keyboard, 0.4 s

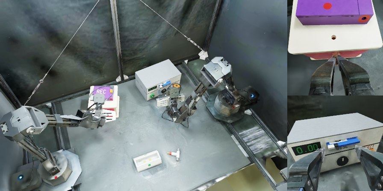R 120 975 795, -24 6 97, 97 1 24, 58. L -210 998 641, -3 71 70, 100 1 3, 0. Camera 1075, 0 80 61, 100 0 0

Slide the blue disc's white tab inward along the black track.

L> w3
